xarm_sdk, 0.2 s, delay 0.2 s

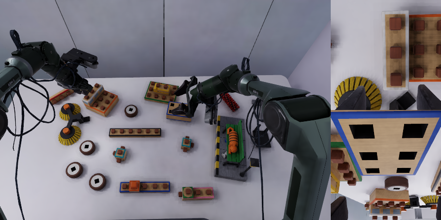R 442 -82 88, 13 70 -70, -98 18 0, 78. L 486 265 119, 24 -10 -96, -44 -90 -2, 46. Camera 2 -33 704, 55 -1 -83, -2 -100 0
right.set_servo_cartesian([442.4, -82.2, 87.9, -179.8, 45.5, -100.1])
right.set_gripper_position(661)
left.set_servo_cartesian([485.9, 264.8, 119.3, -178.7, -15.2, -26.5])
left.set_gripper_position(395)

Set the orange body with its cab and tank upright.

right.set_servo_cartesian([445.1, -83.8, 73.8, -179.7, 45.0, -100.1])
right.set_gripper_position(664)
left.set_servo_cartesian([493.6, 256.8, 106.1, -179.7, -15.1, -26.7])
left.set_gripper_position(390)
